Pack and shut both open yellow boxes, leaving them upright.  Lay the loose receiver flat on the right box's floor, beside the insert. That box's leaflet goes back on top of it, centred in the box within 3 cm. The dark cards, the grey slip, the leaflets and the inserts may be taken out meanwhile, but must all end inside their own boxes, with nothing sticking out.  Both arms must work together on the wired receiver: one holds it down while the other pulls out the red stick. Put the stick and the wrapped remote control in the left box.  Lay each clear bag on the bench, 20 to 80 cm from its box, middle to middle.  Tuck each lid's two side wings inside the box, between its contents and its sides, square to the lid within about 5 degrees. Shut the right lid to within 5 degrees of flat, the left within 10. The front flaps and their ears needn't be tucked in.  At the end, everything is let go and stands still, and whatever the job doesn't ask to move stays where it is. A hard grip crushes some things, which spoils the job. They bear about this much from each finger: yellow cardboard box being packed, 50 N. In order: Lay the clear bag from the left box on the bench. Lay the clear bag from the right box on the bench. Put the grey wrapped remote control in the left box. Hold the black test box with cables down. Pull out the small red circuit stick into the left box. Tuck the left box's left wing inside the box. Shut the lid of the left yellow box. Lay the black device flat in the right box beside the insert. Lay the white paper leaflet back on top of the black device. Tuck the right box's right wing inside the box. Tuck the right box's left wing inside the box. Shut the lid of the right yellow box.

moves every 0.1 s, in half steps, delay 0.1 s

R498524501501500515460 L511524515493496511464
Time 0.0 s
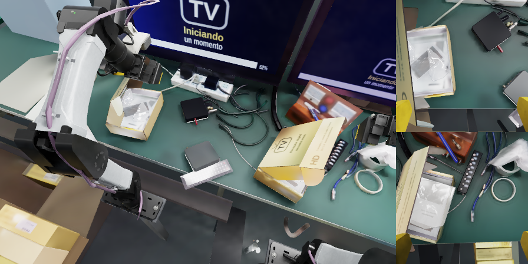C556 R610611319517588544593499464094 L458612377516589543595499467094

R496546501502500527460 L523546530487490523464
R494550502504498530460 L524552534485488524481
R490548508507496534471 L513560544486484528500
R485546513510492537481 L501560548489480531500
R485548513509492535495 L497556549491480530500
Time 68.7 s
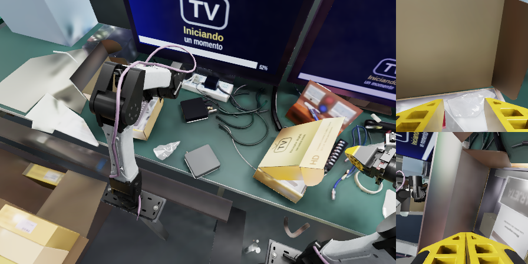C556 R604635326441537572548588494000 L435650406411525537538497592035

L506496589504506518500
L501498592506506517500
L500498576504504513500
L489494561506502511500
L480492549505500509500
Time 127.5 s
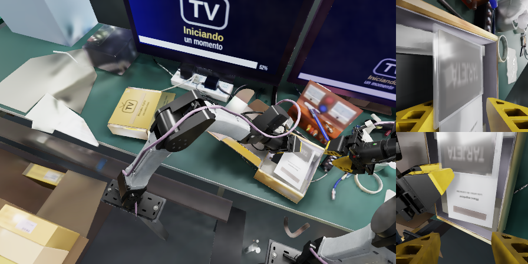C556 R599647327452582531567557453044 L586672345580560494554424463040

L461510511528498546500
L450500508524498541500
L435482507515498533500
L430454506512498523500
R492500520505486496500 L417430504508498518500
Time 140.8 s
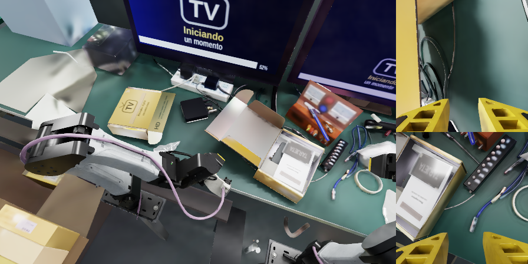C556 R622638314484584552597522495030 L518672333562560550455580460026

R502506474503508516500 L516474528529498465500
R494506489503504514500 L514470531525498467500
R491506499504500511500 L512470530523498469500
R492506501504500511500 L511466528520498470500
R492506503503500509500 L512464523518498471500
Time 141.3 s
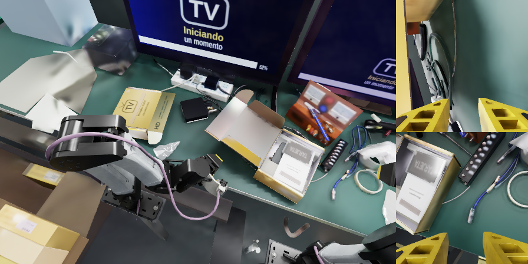C556 R624638310484583553596525489030 L518677337567548556461587471026

R492506503501500510500 L509466522516500473500
R494508502501500508500 L508468518515500474500
R496508501501500508500 L506472517513500477500
R500508500500500506500 L506468513511500477500
R499508498 L507464508510500480500
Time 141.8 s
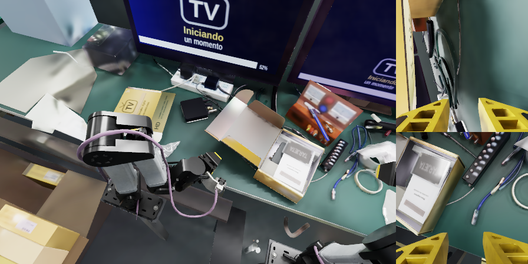C556 R623638310481582554595528491030 L518678340570541558466591477026

R501506497 L506464504508500480500
L503470503506500485500
L499478504504498488500
L499480504503498491500
L499482503503498491500
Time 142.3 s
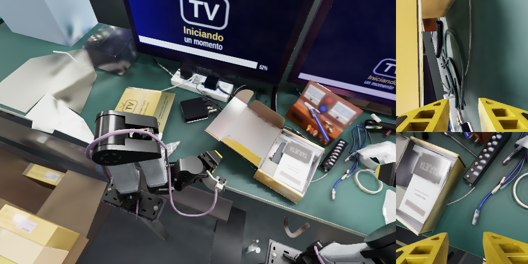C556 R623638310480582554595529490030 L519675341573535559471593480026

L499488503
L499494503
hold
hold
L498504501
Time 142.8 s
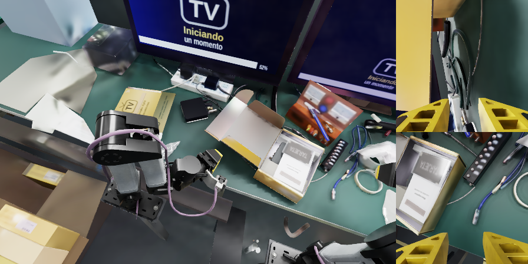C556 R623638310480582554595530490030 L519673341574532559475595481026

L498504501
L498504501
L498504501
hold
hold
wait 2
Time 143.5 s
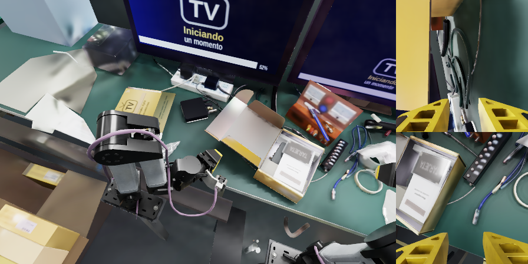C556 R623638310480582554595530490030 L519673341574532560475595481026

L523512518499500503474
L545522534499500503474
L556522541500502500491
L563510536500506494500
L563502532501508491500
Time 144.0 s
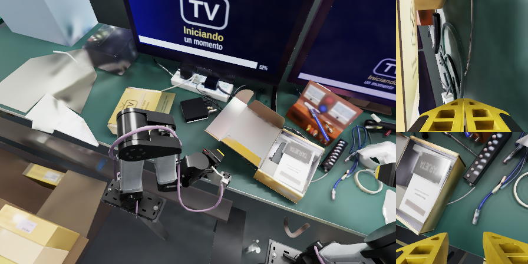C556 R623638310480582554595530490030 L523679347570536562471593479000

L559484527501508491500
L551470521502508493500
L536436507501508496500
L525408498499508498500
L532386483499506498500
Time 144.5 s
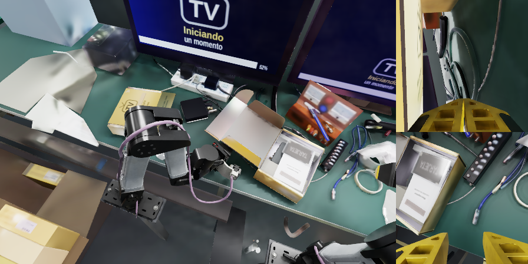C556 R623638310480582554595530490030 L531675352572533561474594480000

L542386475
L555408463494504506500
L560426453490502509500
L562446452484500509500
L560458453480498509500
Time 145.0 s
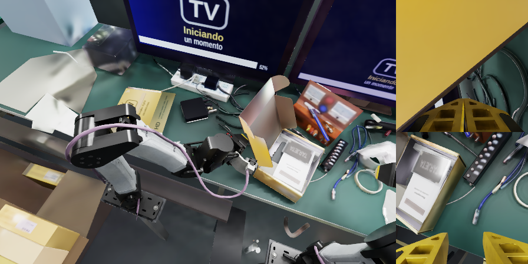C556 R623638310480582554595530490030 L542654346575532558475595481000

L548468461479498507500
L551482458475498506500
L558498451471500508500
L556506452472502509500
L555516450467502509500
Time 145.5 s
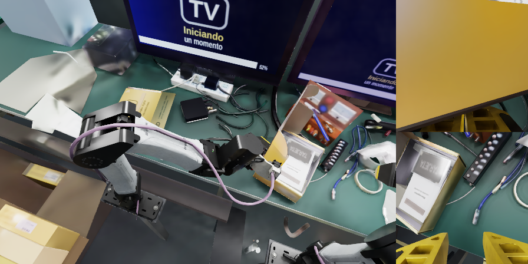C556 R623638310480582554595530490030 L555648338574540554472591470000

L557524449463504508500
L557526449464504506500
L556538446462506506500
L555548444460508505500
L550546448461508504500
